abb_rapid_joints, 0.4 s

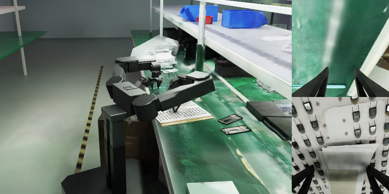R joints -106 11 99 -97 -79 75 60, 430 4 26, -4 0 -100, 35 94 -1, 93. L joints 108 -61 -109 71 88 -89 -79, 530 418 33, 0 0 -100, -99 15 0, 45. Torso joints 237. Base. Camera -604 -1524 776, 45 83 -34, 88 -48 0
T_ROB_R: MoveAbsJ [-106.1,11.1,99.2,-96.8,-78.5,74.7,60.4], vmax, fine, tool0;
T_ROB_R: g_MoveTo 93.1;
T_ROB_L: MoveAbsJ [108.1,-60.6,-108.7,71.5,88.3,-89.3,-79.4], vmax, fine, tool0;
T_ROB_L: g_MoveTo 45.3;
Set_torso [237.1];
Set_base [0.0,0.0,0.0];

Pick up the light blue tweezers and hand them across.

T_ROB_R: MoveAbsJ [-115.4,11.1,100.1,-94.0,-85.8,79.8,58.4], vmax, fine, tool0;
T_ROB_R: g_MoveTo 93.5;
T_ROB_L: g_MoveTo 44.8;
